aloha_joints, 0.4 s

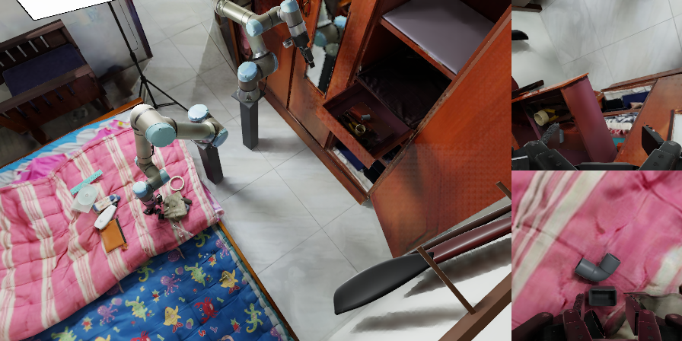R joints -7 -48 122 -164 -90 -106, 76 -708 38, 0 0 -100, -17 99 0, 47. L joints 78 -129 114 -110 -86 -66, 366 286 639, 58 -4 -82, -67 55 -50, 88. Camera 976 -817 1888, -30 33 -89, 75 66 -1
[1.365, -2.259, 1.987, -1.923, -1.499, -1.145, 1.00, -0.117, -0.838, 2.128, -2.868, -1.570, -1.848, 0.54]

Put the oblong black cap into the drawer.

[1.365, -2.259, 1.987, -1.923, -1.499, -1.145, 1.00, -0.117, -0.765, 2.113, -2.926, -1.570, -1.846, 0.08]
